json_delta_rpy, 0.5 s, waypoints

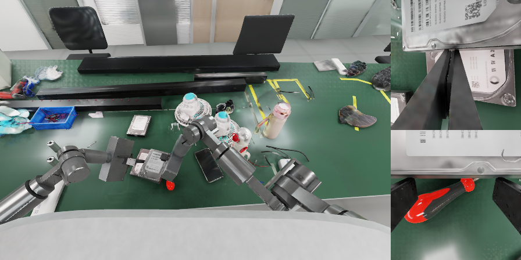R 448 117 70, 10 34 -94, 96 -27 1, 74. L 481 243 79, 39 -45 -80, -82 22 -53, 0. Base. Head 0 52. Camera 59 2 821, 63 0 -77, 1 -100 1

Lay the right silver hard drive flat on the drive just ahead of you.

{"right": {"position": {"x": -0.4, "y": 0.0, "z": -0.3}, "rotation": {"roll": -0.1, "pitch": 0.4, "yaw": -0.5}, "grip": 0.77}, "left": {"position": {"x": -0.2, "y": 0.0, "z": -0.5}, "rotation": {"roll": -0.3, "pitch": 0.1, "yaw": -0.1}}, "base": {"forward": 22.0, "left": 10.0, "turn_left": 1.6}, "head": {"pan": 0.0, "tilt": -0.1}}
